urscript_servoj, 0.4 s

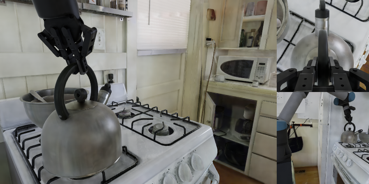R joints -177 -60 69 -101 -111 82, 703 85 281, 6 -36 -93, -98 -18 1, 15. Camera 392 366 315, 47 -85 -23, -88 -48 0
servoj([-3.0870, -1.0528, 1.2074, -1.7632, -1.9368, 1.4315])
rq_move(210)

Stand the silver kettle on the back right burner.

servoj([-3.0768, -1.0905, 1.2099, -1.7340, -1.9347, 1.4422])
rq_move(255)
